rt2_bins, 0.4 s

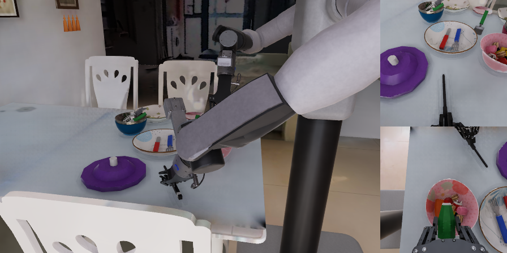R 291 52 126, 1 52 -85, 100 -1 0, 33. L 384 308 36, 35 -62 -70, -87 -49 0, 8. Camera 218 936 431, 18 -92 -36, -98 -19 0

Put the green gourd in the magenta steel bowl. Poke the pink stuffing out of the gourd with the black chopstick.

0 102 63 118 72 127 127 255 129 128 118 127 128 128 158
